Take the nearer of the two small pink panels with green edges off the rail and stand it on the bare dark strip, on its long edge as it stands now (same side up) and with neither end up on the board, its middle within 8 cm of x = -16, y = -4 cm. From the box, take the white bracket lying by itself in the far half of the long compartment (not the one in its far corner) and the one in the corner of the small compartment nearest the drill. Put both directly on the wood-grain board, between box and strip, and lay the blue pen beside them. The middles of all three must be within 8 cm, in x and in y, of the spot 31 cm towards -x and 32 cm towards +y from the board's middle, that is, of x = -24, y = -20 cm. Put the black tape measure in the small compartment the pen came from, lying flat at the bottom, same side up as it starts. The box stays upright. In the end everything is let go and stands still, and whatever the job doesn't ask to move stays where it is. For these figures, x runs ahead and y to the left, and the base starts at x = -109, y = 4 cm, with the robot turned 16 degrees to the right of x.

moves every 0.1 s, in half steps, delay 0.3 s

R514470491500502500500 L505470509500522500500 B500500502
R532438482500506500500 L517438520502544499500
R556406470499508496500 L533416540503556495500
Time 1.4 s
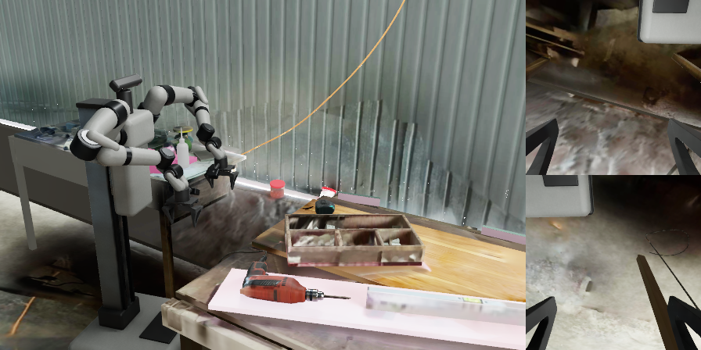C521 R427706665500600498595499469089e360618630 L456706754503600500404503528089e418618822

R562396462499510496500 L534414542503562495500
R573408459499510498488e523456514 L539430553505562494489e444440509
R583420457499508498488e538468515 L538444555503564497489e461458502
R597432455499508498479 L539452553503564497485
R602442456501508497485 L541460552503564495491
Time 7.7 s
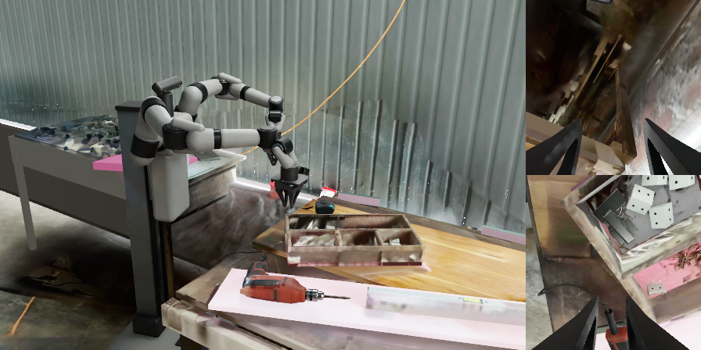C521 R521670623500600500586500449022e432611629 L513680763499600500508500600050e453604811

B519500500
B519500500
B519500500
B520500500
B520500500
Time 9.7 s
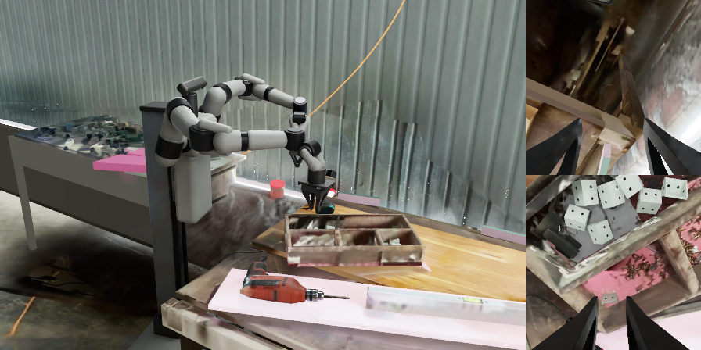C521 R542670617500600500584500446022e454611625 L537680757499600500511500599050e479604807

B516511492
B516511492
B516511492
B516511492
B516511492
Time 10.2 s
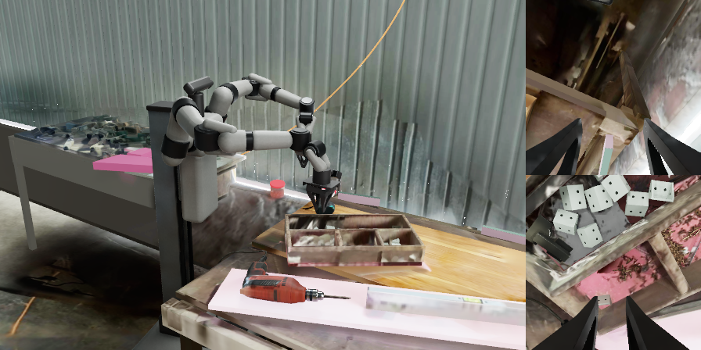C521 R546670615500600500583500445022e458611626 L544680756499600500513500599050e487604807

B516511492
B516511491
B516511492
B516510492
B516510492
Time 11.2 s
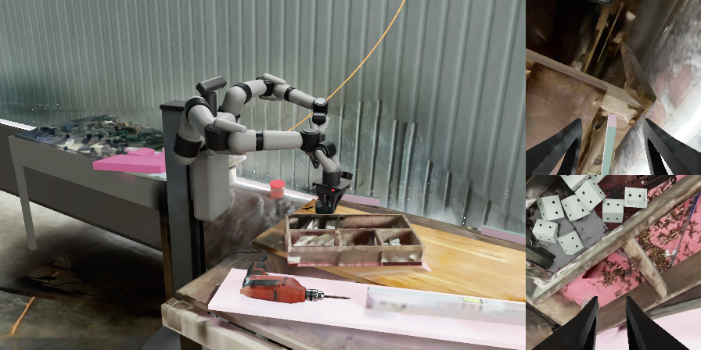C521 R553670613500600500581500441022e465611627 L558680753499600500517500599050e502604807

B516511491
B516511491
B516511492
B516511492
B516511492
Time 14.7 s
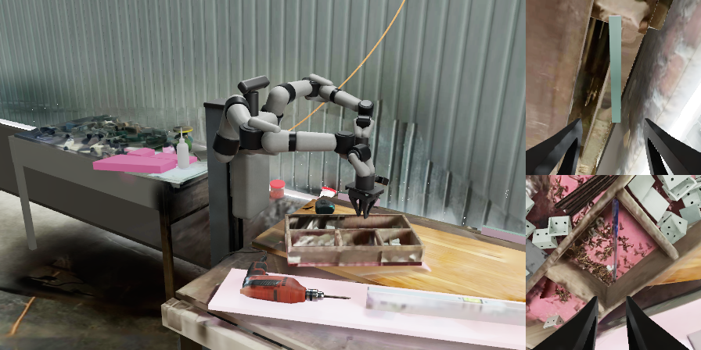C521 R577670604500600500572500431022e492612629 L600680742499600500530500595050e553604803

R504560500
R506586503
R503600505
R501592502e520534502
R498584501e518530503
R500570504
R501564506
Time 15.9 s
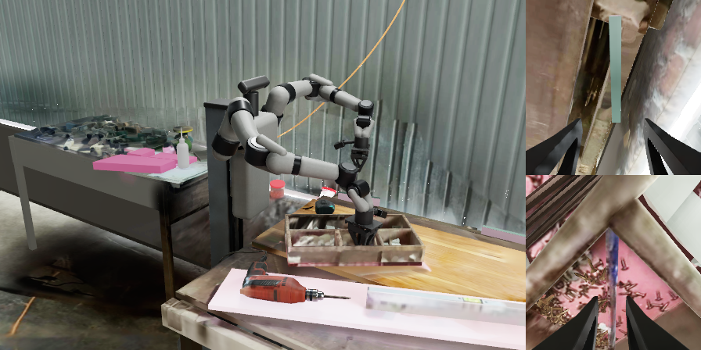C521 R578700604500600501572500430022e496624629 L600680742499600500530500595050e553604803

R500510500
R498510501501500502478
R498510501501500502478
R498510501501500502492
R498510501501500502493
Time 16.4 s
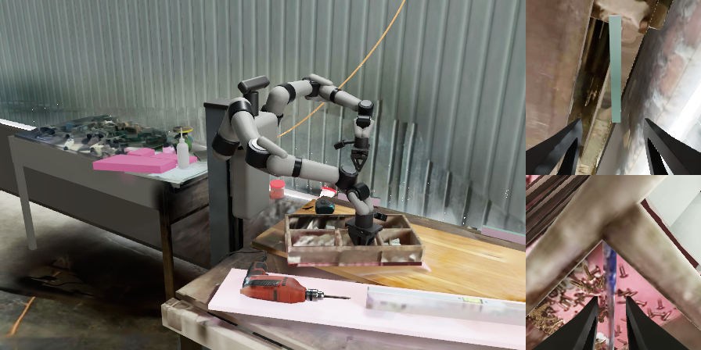C521 R579702604500600500572500430015e497625629 L600680742499600500530500595050e553604803

R497510499501500502493
R497510499
R497510499
R497510499
R497510499
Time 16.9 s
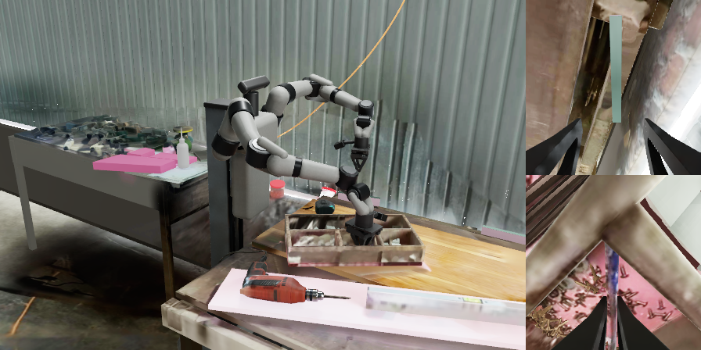C521 R579702604500600501572500430008e497625629 L600680742499600500530500595050e553604803

R497510499
R497510499
R497510499
R497510499
R497510499
R497478499
R497448499
R499418498
R502402496
R499406510
R498414524499500498493
R497450567500496500493
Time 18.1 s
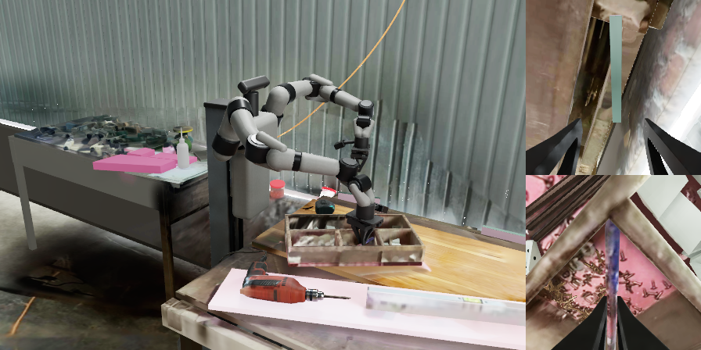C521 R579692604499600501572501431008e496621629 L600680742499600500530500595050e553604803

R492488597501496502493
R491508614502494503493
R492508613501494502493
R498500612499494498493
R501498620499492498493e522490515
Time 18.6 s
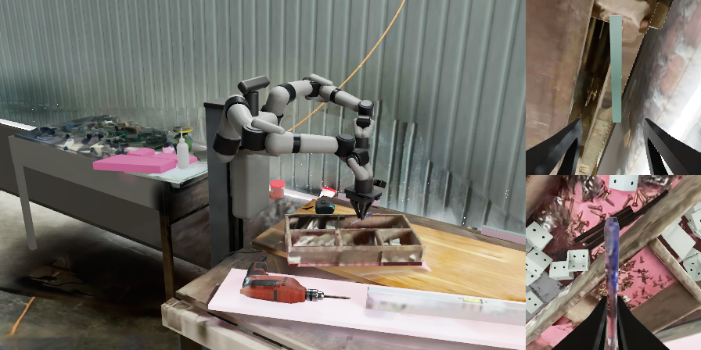C521 R578679619500600501573501432008e494612630 L600680742499600500530500595050e553604803

R499502621500492500493e529494518
R499502617500492500493
R500506614500492500493
R497512613500494500493
R496542584
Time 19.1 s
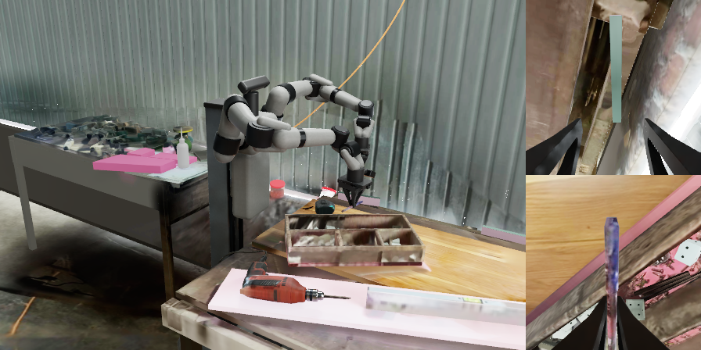C521 R577680648500600501577501436008e498612633 L600680742499600500530500595050e553604803

R495572554
R494594522
R494598506
R497576502e508540502
R497556502e506522503
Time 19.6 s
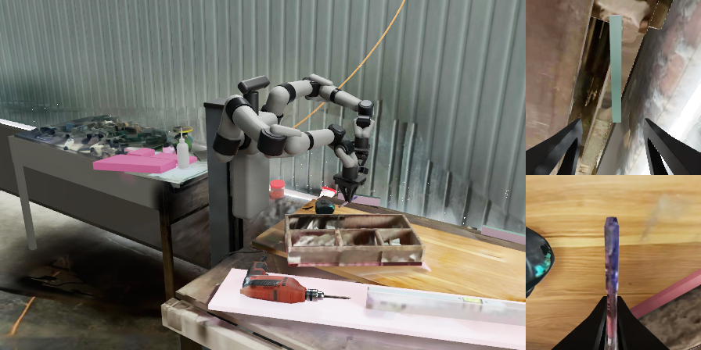C521 R577688669501600501579500439008e507619636 L600680742499600500530500595050e553604803

R502532503
R503526505
R500518504501498502517
R501510502500498500517
R501504502500498500514
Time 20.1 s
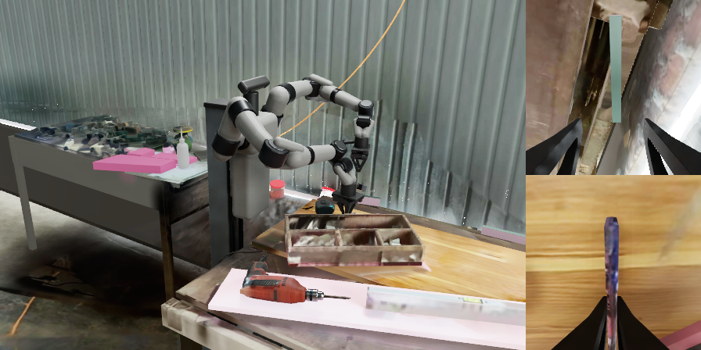C521 R577703668500600501579501438008e508628636 L600680742499600500530500595050e553604803

hold
hold
hold
hold
hold
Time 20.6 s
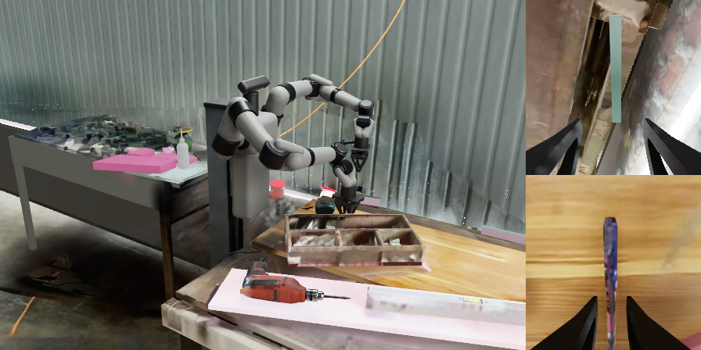C521 R577704669500600501579501439023e509628636 L600680742499600500530500595050e553604803

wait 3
R500468500 L500518500
R500436500 L503536501
R491408505500492500508 L504546502
R486398508499486498508 L502548499500500500500
R465424532499462498529 L502548496
R446452555499442498525 L501548497
R432474563500434500538 L498542497
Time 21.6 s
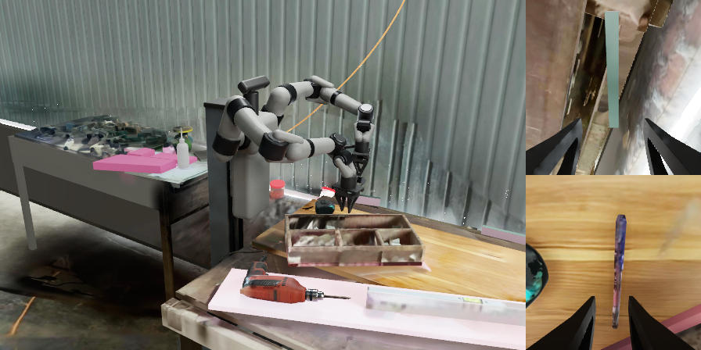C521 R576693670499600501582501443028e507621637 L602686743500600500530500596050e554606803

R437480555500434500526e457444502 L499536498500498500500
R453482539497452499525e468454505 L499522498
R470484527497466499513 L497510499
R485490511499484498507 L498502497
R492496498 L498502497
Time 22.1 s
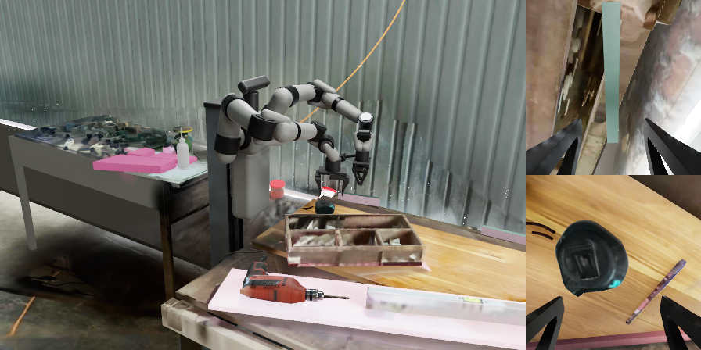C521 R563684685499600502600501491080e499606636 L603696743501600500529500596050e556610802

R499496494
R500496496
R500496496
R500496496
R498496497
R499498498
hold
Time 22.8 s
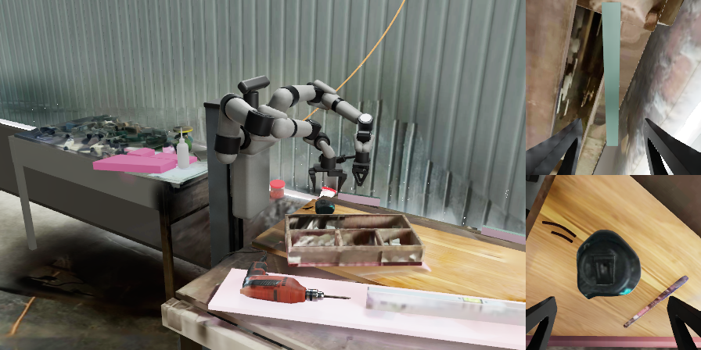C521 R560683688500600501600500503089e497603637 L603696742501600500529500596050e557610802

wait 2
R498530501500504500500 L492530502
R494560501500510500500 L486558504
R491574508502506503500 L482572506
R498568508 L492564502
R505546504 L499544498
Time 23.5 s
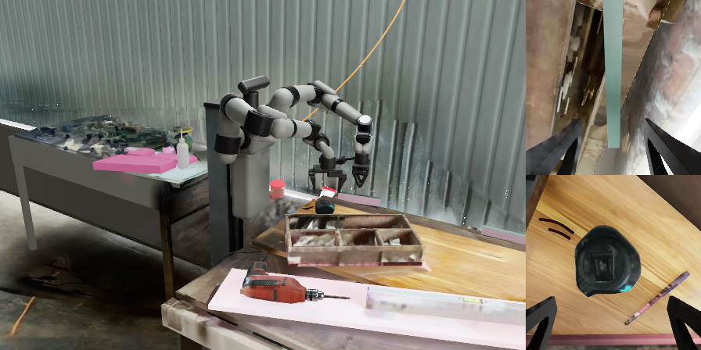C521 R560685687501600500600499500089e497604636 L602700742502600500529500596050e557611802

R500536504 L499534503
R502520503499500498460 L505516504501500502460
R502510503499500498460 L505504504501500502460
R500504504502498499460 L504498502500500500465
R500504504502498499460 L502498503502498499484
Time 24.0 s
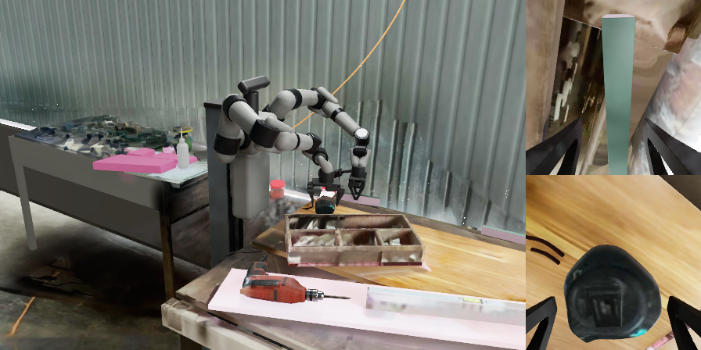C521 R559697688499600501600501498082e501611636 L600712742500600500529500596042e559617801

R500504504502500499460 L502498503502498499485
R501504506 L504496502500500500485
R500504504 L504496502
R500504504
R500504504
R501504502
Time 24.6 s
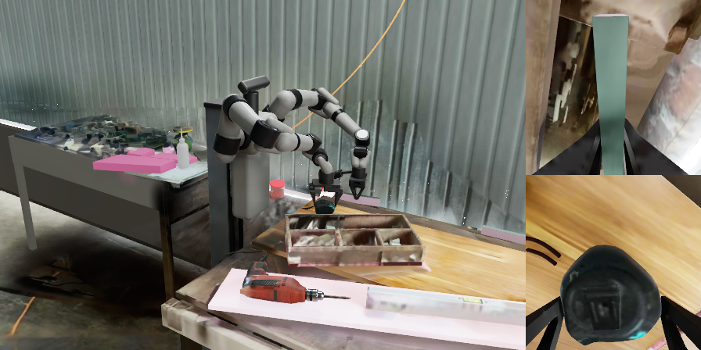C521 R559698687499600500600501497076e501611636 L600713742500600500530500596016e560617801

R499504503
R500504504
R500504504
R500504504
R499470503 L500474500
R499436503 L500448500
R502404492 L500432488501502497490
R509392481 L498432478500504496490
R511418447 L487458450496512498490
R515440419498498501490 L482480434498518497490
R520470388 L475494422498522497490
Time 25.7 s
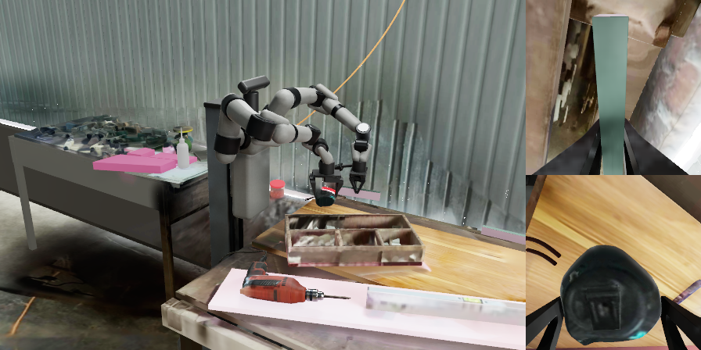C521 R559686687500600501600500497076e497606636 L600705742499600501530499595016e559614801

R530482373 L471496415496524498490
R525494372 L477496421495522496490
R522498376500500500490 L479496420495520496490
R522500378 L481498423497520495490
R523500377 L483500427497520495490
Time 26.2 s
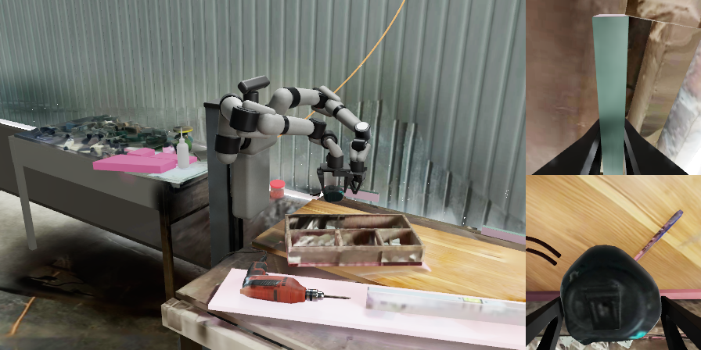C521 R564675665500600500600500500076e485599634 L595701727501600500544500590016e562616797

R523500377 L490514450498512497490
R522502378501500502490 L499530475498506497490
R520502379 L502532492
R522502383 L501524497
R521502402503496501490 L501508495500498500525
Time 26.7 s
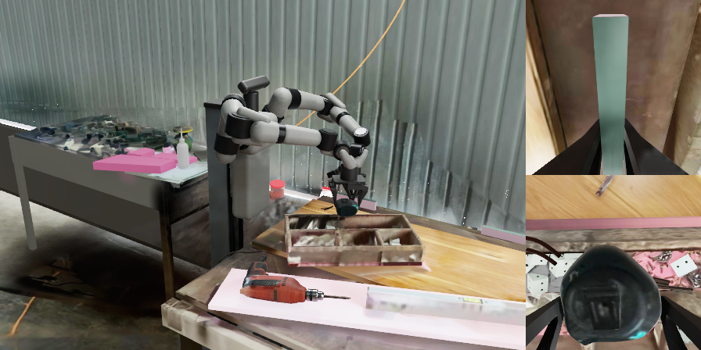C521 R571675634500600500600500500076e482604630 L590703712504600497557500582016e568622789

R522504415 L500502493500498500525
R514506448 L500500493499500498520
R510504478 L501498495
R507500500 L500498496
R507496505e511492507
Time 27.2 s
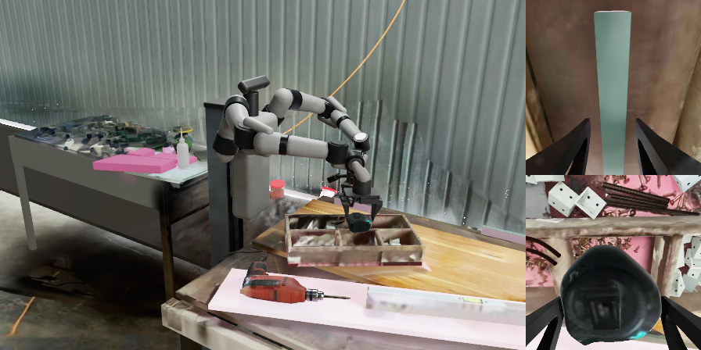C521 R576675605501600500600499499076e488611628 L591707712504600498557500582038e569625789

R503492501e506488506
R505490501
R510488506
R507488505
R506490503
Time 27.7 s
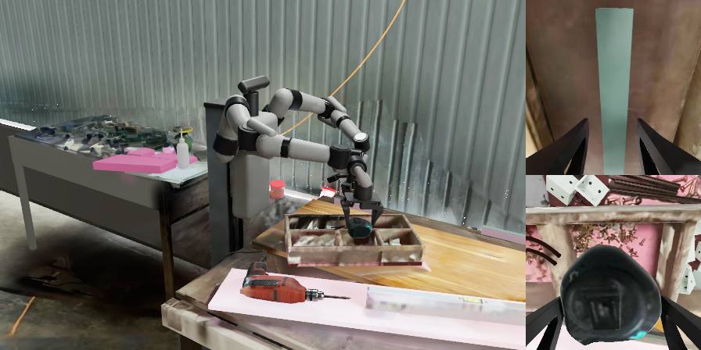C521 R575678603498600501600502500076e491612629 L591707712504600498557500582039e569625789

R504492500
R503496501
hold
hold
hold
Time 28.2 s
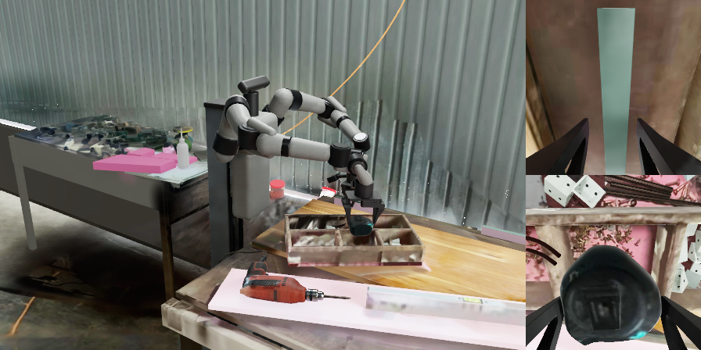C521 R576676603499600501600501501076e491611629 L591707712504600497557500582039e569625789

hold
R501516497 L500468500
R502532492 L500436500
R499550494 L507414512
R495560499 L518416531
R494560501 L533430560
R494558501 L541442578
R493552500 L545450592
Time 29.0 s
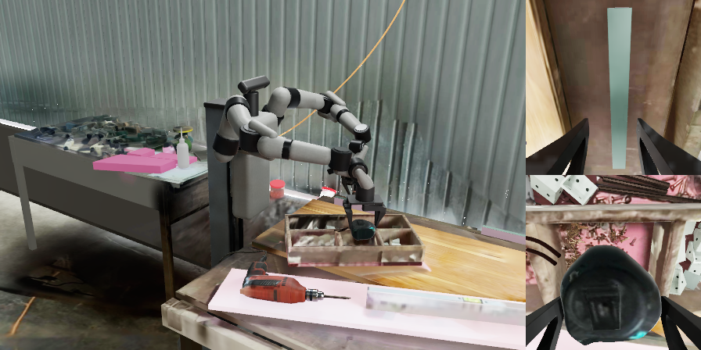C521 R578680602501600501600499501076e492613629 L591696712504600497558500582039e567619790

R493548500 L546450594
R493540500 L545452592
R493532500 L546452591
R495522499498500504514e506500503 L535466572
R495514499498500504509 L523478551
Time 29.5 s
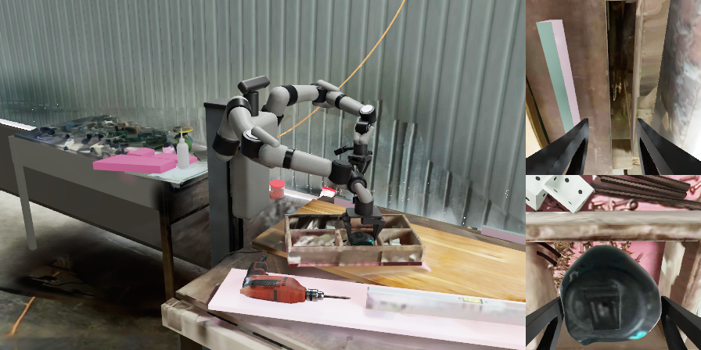C521 R578691603501600502600499501076e493618629 L600682730504600497558500581039e560609797

R496504498499500503508 L508492525
R497504499 L503498512
R494508501 L500500507
R494508501 L500500507
R493506500 L500500507
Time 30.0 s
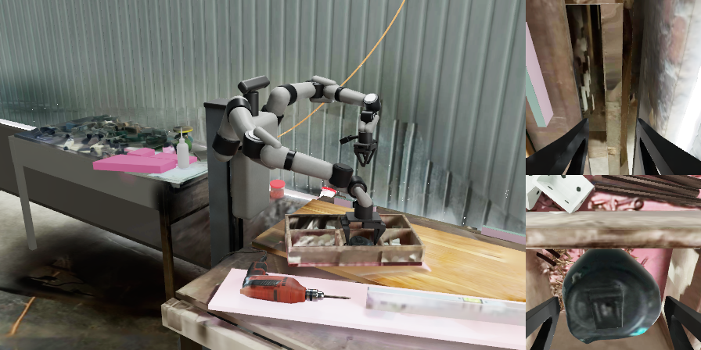C521 R577694602500600501600500501084e494618629 L606675742505600497558500582039e557606801

R496504500 L501498506
L501498506
hold
hold
hold
R497470499
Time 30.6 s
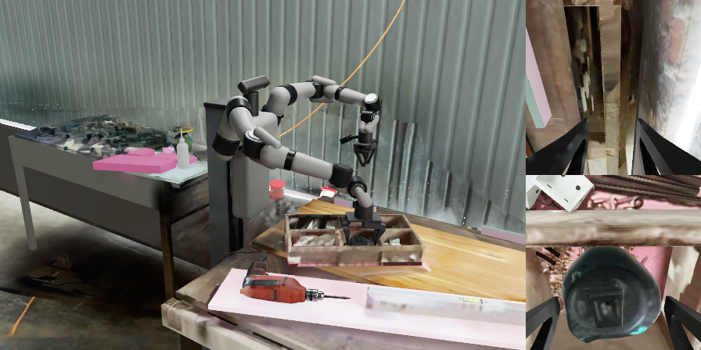C521 R577694602500600501600500501084e494618629 L607675743505600497557500582039e557606801

R499440498
R496414498496510498500
R491400496493518495500
R466430494486542496489
R445466493485562497489
R436488493484566496485
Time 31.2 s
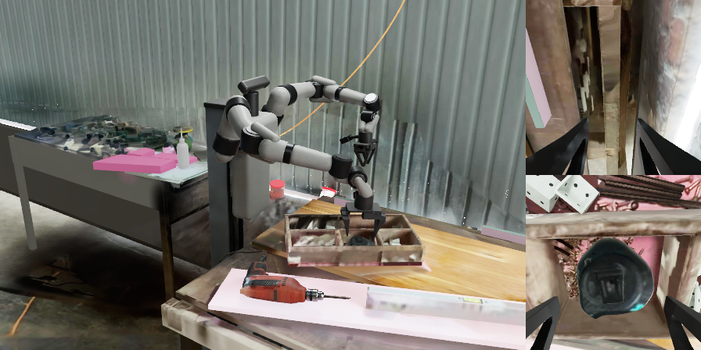C521 R577683604500600501600500497084e492613629 L607675743505600497557500582039e557606801

R439488491481568495491
R445484493480568493487
R448482498480566493492
R443488498481566495487
R442492497481566495491
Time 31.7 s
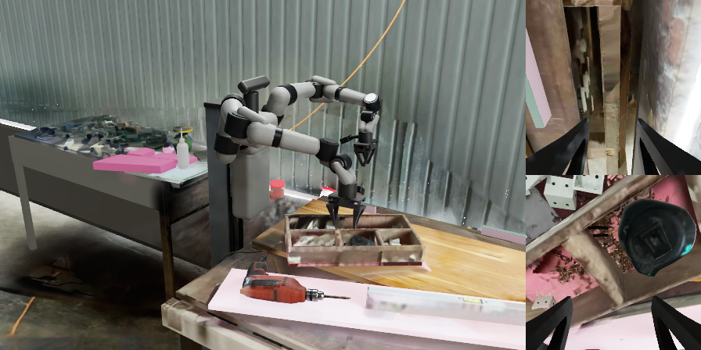C521 R562678603497599488583496445061e481603631 L607675743505600497557500582039e557606801

R442494497480566498487
R443496498482566497491
R445500502482564497487
R439510506486564499492
R431510489479570500489e524456537
